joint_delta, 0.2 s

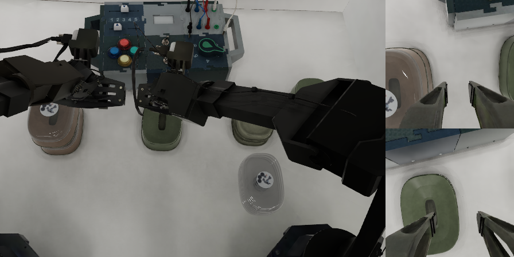R joints 45 24 19 -30 44 76, 346 -42 92, 32 -14 -94, -19 -98 8, 47. L joints -28 8 35 16 30 -36, 350 139 116, 32 -2 -95, -7 -100 -1, 23. Camera 4 -2 767, 39 -9 -92, -4 -100 8

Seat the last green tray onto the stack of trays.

R507532510480447466499 L500500500500500500501
